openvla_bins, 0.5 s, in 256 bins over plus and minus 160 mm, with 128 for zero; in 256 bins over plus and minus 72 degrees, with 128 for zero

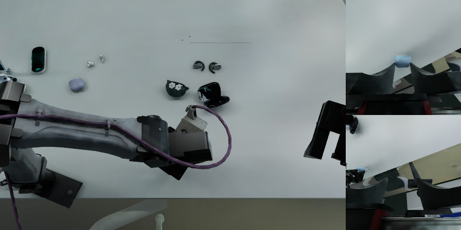R 310 85 464, 13 13 98, 93 33 -17, 87. L -1 135 666, 22 15 96, 81 52 -26, 45. Camera 706, -1 -45 -89

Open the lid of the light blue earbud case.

126 128 129 128 128 128 255 135 131 123 157 143 118 82
